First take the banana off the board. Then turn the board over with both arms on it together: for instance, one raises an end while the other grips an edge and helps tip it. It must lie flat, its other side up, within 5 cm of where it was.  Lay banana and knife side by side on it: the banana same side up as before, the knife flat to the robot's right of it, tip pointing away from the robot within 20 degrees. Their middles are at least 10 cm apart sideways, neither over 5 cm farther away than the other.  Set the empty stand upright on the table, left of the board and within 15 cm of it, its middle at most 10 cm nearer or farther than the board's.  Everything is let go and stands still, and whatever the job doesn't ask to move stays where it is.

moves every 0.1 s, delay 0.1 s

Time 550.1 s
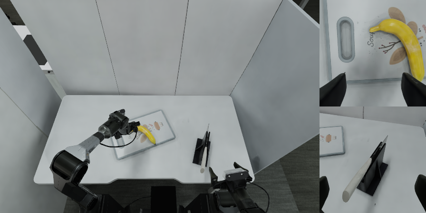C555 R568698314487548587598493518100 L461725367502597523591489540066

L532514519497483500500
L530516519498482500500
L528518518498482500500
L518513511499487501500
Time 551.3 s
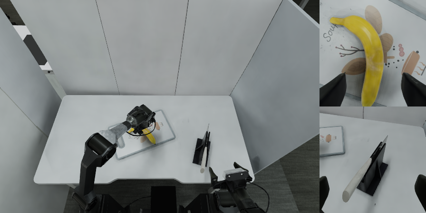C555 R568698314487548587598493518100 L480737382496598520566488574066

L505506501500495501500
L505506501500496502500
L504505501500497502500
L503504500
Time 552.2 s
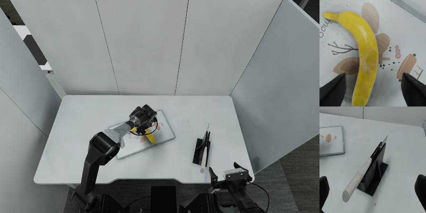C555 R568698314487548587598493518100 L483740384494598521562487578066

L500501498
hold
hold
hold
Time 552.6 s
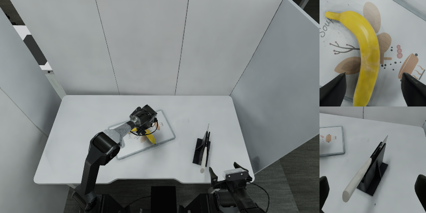C555 R568698314487548587598493518100 L483740383493598520562488578066

hold
L499511502499499500500
L498521504498499501500
L496528505497499501500
L496528506497499501500
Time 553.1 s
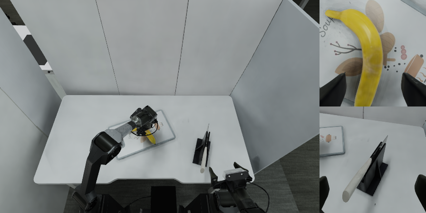C555 R568698314487548587598493518100 L482744383491598518562492578066

L496523507
L497518507
L498514506500500499500
L498512505499500500500
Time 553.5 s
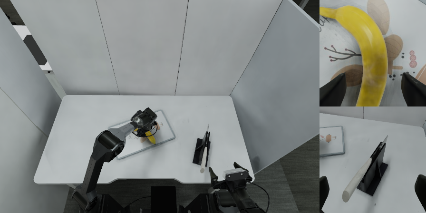C555 R568698314487548587598493518100 L481751384489598515561494579066

L498512504
L498510504
L498509504
L498508505500500499500
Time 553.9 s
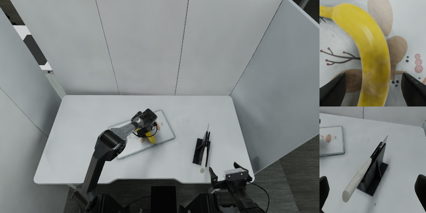C555 R568698314487548587598493518100 L481755384488598514561496579066

L498508504
L498506503
L499502503
L499501503
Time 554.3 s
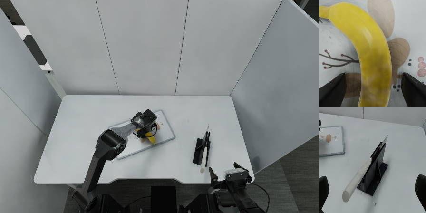C555 R568698314487548587598493518100 L481757385488598513561497579066

L499501503
L499500503
L499501503
L499501502
hold
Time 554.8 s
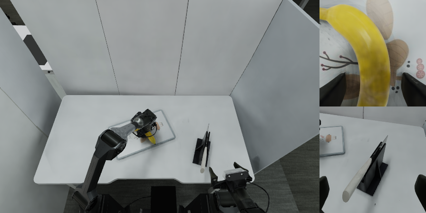C555 R568698314487548587598493518100 L480757385489598514561496579066

hold
hold
hold
hold
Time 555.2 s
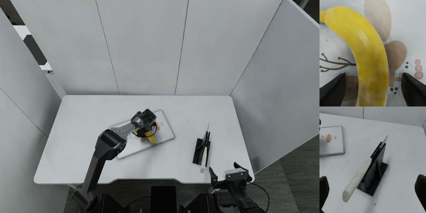C555 R568698314487548587598493518100 L480757386489598514561495579066

L500500499499499500460
L500500499499499500460
L500500499500500500460
L500500500500500500464
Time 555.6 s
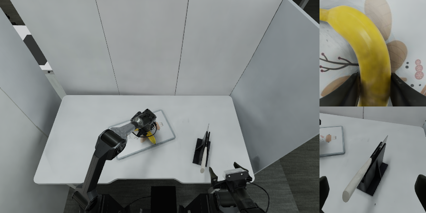C555 R568698314487548587598493518100 L480758386489598514561495579035

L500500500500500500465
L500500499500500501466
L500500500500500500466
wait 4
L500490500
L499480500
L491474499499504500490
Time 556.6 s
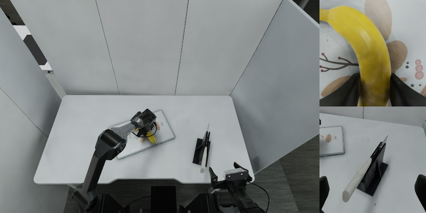C555 R568698314487548587598493518100 L480757385489598514561496579034

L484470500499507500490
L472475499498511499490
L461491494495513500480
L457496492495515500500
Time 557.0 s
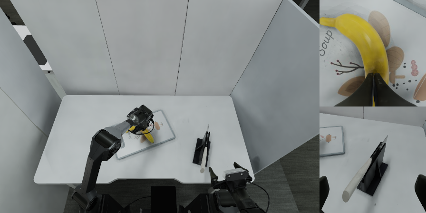C555 R568698314487548587598493518100 L474750385490599513567497574000

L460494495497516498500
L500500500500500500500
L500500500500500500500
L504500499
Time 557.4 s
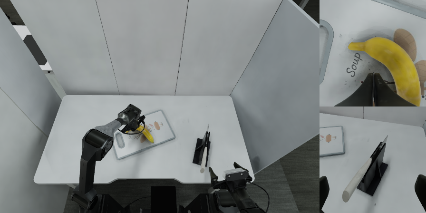C555 R568698314487548587598493518100 L465750384492599509574500567000

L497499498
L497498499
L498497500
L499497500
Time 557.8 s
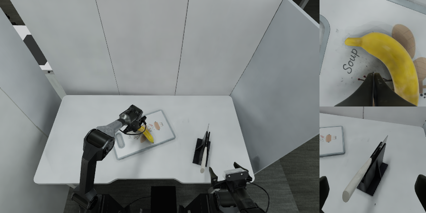C555 R568698314487548587598493518100 L465750383492599508574501567000

L499496500
L507494502502496500540
L514493504503492500540
L521491507504486500540
L528491508504484501534
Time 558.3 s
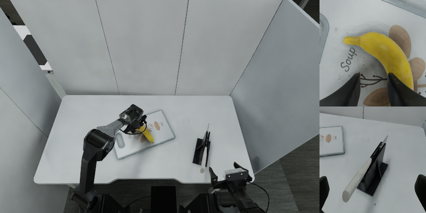C555 R568698314487548587598493518100 L467748384492599510571498571038

L527493506504484502520
L524494504503485502507
L514504503502490502500
L505514503501495501500
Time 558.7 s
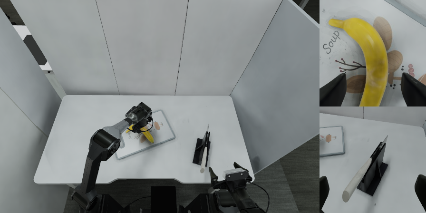C555 R568698314487548587598493518100 L476746387490599513558495581065

L499521503
L498522504
L498521504
L497518503
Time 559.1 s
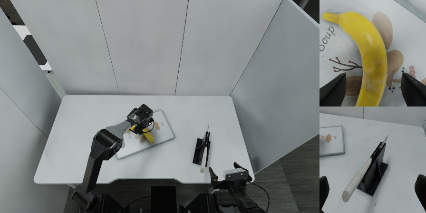C555 R568698314487548587598493518100 L476750387489599513557495582065

L497515502
L497514502
L497514502
L497514502
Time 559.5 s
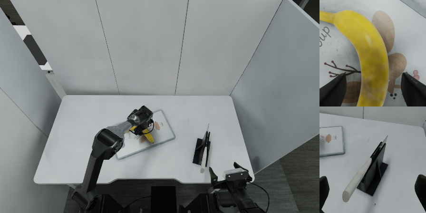C555 R568698314487548587598493518100 L476754387490599513557495582065

L497513502
L497510502
L498507501
L498506501
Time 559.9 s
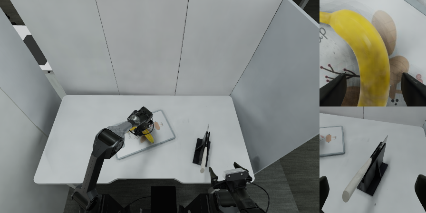C555 R568698314487548587598493518100 L476757388490599513557495582065

L498505501
L498505501
L498505501
L499504500
L499502500
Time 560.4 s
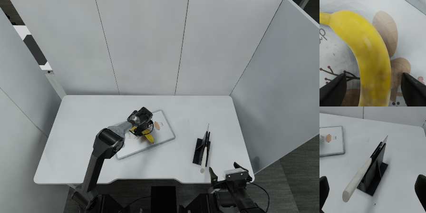C555 R568698314487548587598493518100 L475758388489599513557496582065

hold
hold
hold
L500500500500500501460
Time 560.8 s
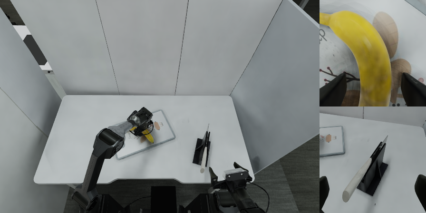C555 R568698314487548587598493518100 L475758388489598513556496583065

L500500500500500501460
L500500500500500500460
L501499501500500500464
L501499501500500500465
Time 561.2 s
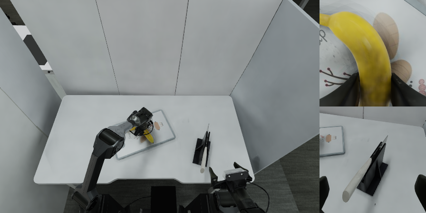C555 R568698314487548587598493518100 L475758388488598513556496583035

L501499500500500500465
L501500501500500500465
hold
hold
hold
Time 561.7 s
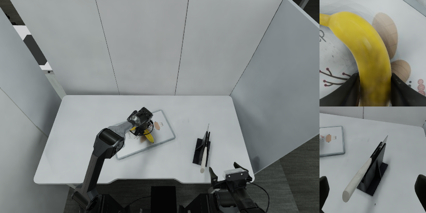C555 R568698314487548587598493518100 L475758388488598513556495583035

hold
L500490499
L499480499
L492475498499503500490
L486471498499507499490
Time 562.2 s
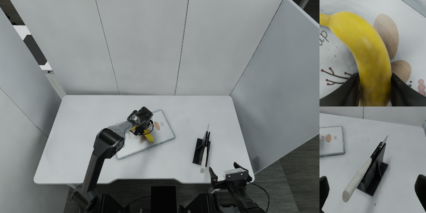C555 R568698314487548587598493518100 L475756388487598512556497583035

L476477497498512498490
L467485493496515498490
L462492491495517497490
L463493492497517496490
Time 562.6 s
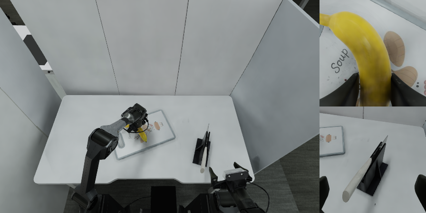C555 R568698314487548587598493518100 L466750387489599510565500576035

L464493494499517496490
L465493494500517496490
L465494494500517496490
L465495494501516496490
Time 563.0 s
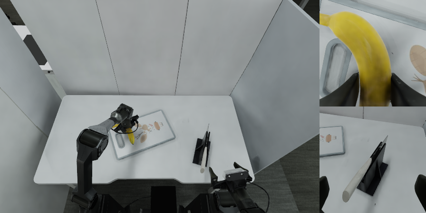C555 R568698314487548587598493518100 L452749384493599508578501563035

L465496495502516496490
L464497495502515496490
L464498495503515497490
L465499495503514497490
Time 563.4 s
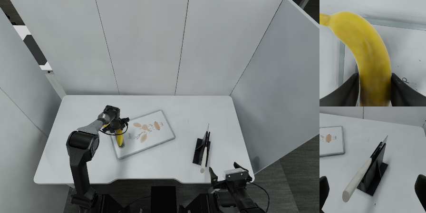C555 R568698314487548587598493518100 L439749382498600507587498549035

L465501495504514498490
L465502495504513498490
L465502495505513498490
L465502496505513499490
